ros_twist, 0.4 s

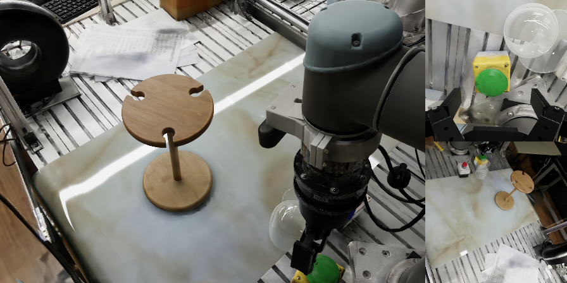R 178 119 143, -18 -4 -98, 24 -97 0, 87. Camera 130 396 709, 45 -40 -80, -65 -76 1

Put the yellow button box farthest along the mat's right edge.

twist: {linear: {x: 0.001, y: 0.000, z: -0.002}, angular: {x: 0.01, y: 0.00, z: -0.01}}
gripper: {position: 0.087}
